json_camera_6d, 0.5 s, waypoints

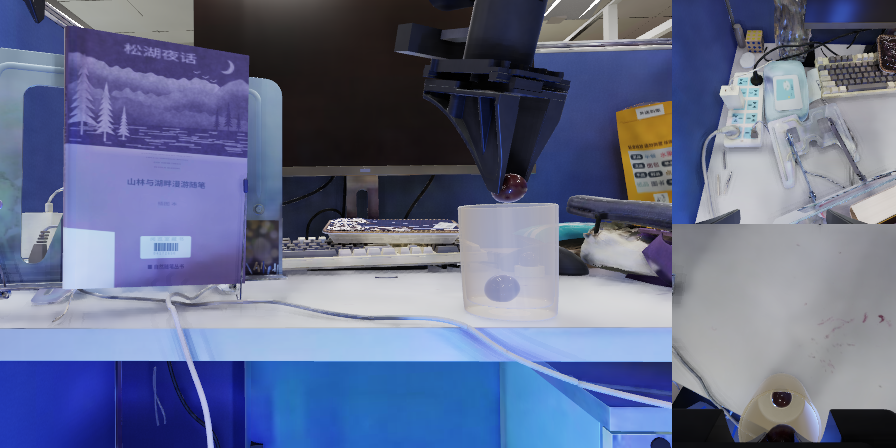R 144 -38 360, -13 95 30, 90 -1 43, 23. L -305 -191 379, 2 67 74, 100 -1 -1, 74. Camera 73, -1 -100 1
{"right": {"position": [0.144, -0.038, 0.360], "rotation": [-0.407, -0.324, 0.854, 0.904, -0.011, 0.427], "gripper": 0.023}, "left": {"position": [-0.305, -0.191, 0.379], "rotation": [-0.003, -0.738, 0.675, 1.000, -0.014, -0.011], "gripper": 0.074}}

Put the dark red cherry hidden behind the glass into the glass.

{"right": {"position": [0.143, -0.004, 0.363], "rotation": [-0.403, -0.324, 0.856, 0.906, -0.011, 0.423], "gripper": 0.023}, "left": {"position": [-0.305, -0.191, 0.379], "rotation": [-0.003, -0.737, 0.675, 1.000, -0.013, -0.010], "gripper": 0.074}}
